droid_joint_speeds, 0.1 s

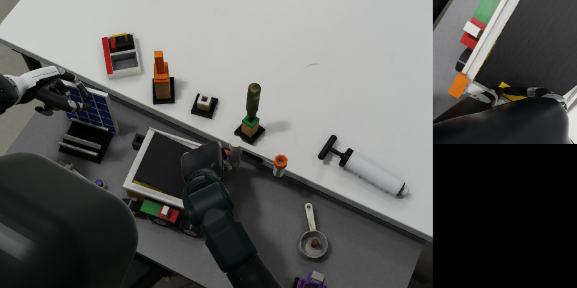R joints -44 -9 48 2 -65 5 53, 422 43 30, -8 11 -99, 75 66 2, 0, tips -25 106 163, -33 132 192, -35 84 132, -58 91 125, -76 101 110. L joints -79 78 -108 -21 -87 13 36, 429 290 149, 44 -81 -40, 71 58 -40, 23, tips 35 84 176, 43 145 193, 45 88 133, 67 94 123, 84 103 107. Camera 14 -225 1214, 38 21 -90, 49 -87 0

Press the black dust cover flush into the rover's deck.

[0.00, -0.01, -0.02, -0.06, 0.00, 0.00, 0.04, 1.00, 0.000, 0.000, 0.000, 0.000, 0.000, 0.000, 0.000, 0.000, 0.000, 0.000, 0.000, 0.000, 0.000, 0.000, 0.000, -0.17, 0.03, -0.23, 0.31, 1.36, 0.10, -0.37, 0.70, 0.000, 0.000, 0.000, 0.000, 0.000, 0.000, 0.000, 0.000, 0.000, 0.000, 0.000, 0.000, 0.000, 0.000, 0.000]
